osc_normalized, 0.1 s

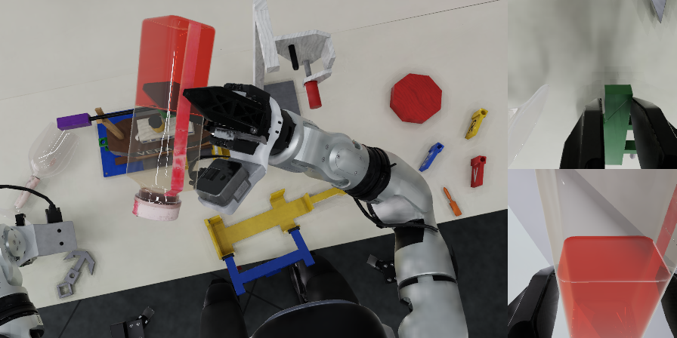R 291 77 471, 19 66 73, -44 -61 66, 55. L 233 406 45, 0 16 -99, -100 -6 -1, 15. Camera 142 39 844, 19 -4 -98, -19 -98 0

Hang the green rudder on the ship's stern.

[-0.032, 0.034, -0.012, -0.042, -0.041, 0.012, -0.22, 0.000, 0.000, 0.000, 0.000, 0.000, 0.000, 1.00]
